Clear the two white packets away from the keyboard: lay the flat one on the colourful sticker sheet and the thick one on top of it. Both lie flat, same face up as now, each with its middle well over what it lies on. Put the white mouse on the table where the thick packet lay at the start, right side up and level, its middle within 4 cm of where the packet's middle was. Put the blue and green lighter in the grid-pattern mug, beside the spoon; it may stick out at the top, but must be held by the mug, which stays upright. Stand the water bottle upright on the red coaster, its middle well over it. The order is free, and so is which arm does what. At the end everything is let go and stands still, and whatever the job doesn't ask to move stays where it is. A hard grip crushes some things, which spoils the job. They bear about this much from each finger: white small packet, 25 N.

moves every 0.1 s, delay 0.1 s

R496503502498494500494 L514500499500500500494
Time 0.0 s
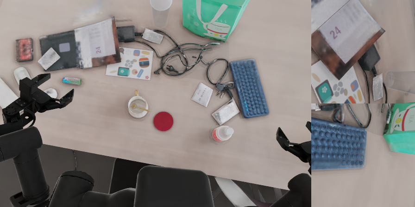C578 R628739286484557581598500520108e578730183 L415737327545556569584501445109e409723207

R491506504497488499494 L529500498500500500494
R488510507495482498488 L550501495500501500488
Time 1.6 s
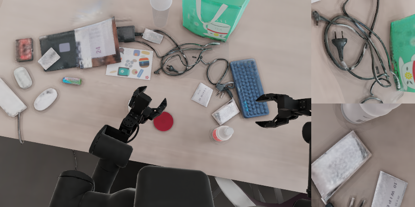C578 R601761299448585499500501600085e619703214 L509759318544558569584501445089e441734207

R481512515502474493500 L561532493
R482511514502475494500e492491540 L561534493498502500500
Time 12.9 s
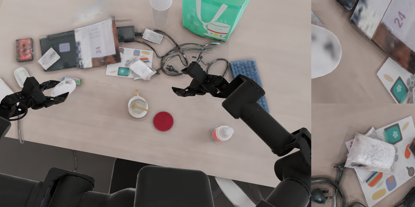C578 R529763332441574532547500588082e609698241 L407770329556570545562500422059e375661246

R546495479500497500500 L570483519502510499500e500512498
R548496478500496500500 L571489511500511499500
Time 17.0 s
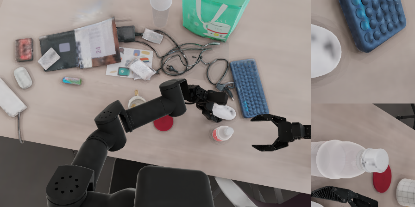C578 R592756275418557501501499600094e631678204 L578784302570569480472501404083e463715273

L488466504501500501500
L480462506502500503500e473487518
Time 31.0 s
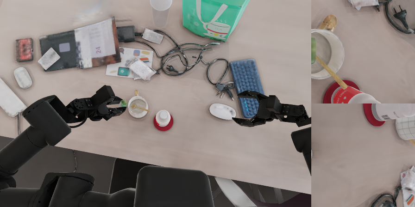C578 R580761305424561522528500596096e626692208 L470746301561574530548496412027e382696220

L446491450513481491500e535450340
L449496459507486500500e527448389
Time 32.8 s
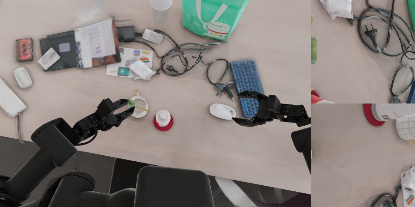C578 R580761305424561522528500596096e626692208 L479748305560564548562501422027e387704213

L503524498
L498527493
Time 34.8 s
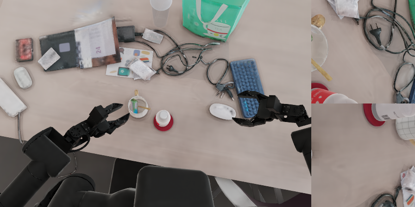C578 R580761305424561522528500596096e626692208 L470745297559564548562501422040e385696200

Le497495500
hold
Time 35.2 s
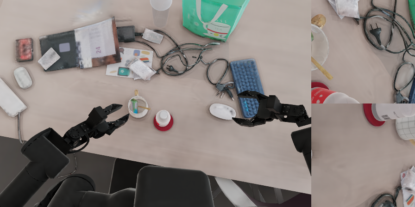C578 R580761305424561522528500596096e626692208 L471745297560564548562501422040e384694200

hold
hold
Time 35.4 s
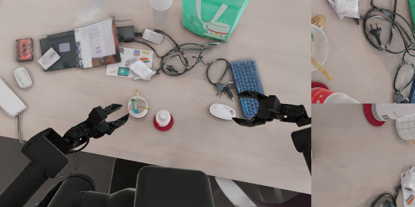C578 R580761305424561522528500596096e626692208 L470745297560564548562501422040e384694200

hold
hold
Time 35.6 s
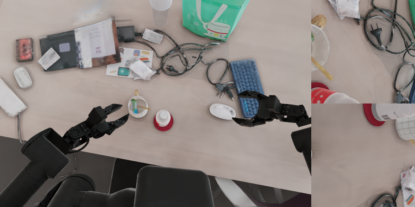C578 R580761305424561522528500596096e626692208 L470745297560564548562501422040e384694200

hold
hold
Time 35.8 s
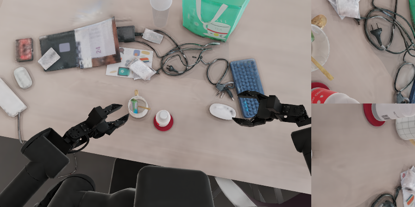C578 R580761305424561522528500596096e626692208 L470745297560564548562501422040e384694200

hold
hold
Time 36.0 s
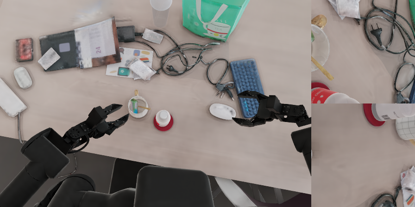C578 R580761305424561522528500596096e626692208 L470745297560564548562501422040e384694200

hold
hold
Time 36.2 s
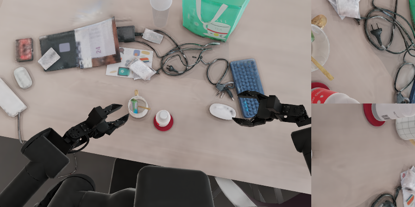C578 R580761305424561522528500596096e626692208 L470745297560564548562501422040e384694200

done
